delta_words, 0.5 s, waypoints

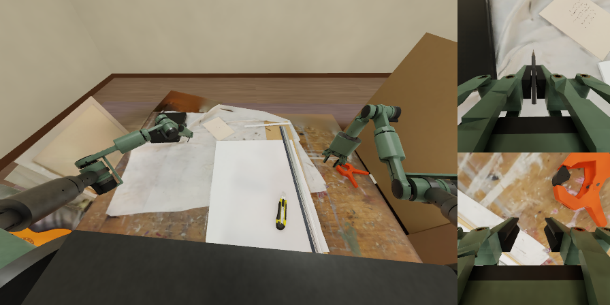R 543 712 522, 0 100 -1, 75 -1 -66, 40. L -284 701 756, 10 82 56, 98 0 -18, 6. Base. Head 5 50. Camera 778, -2 76 65, 100 3 0

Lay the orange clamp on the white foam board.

R right 0 open 3 L tipaway 0 close 5 B523501472 E500500
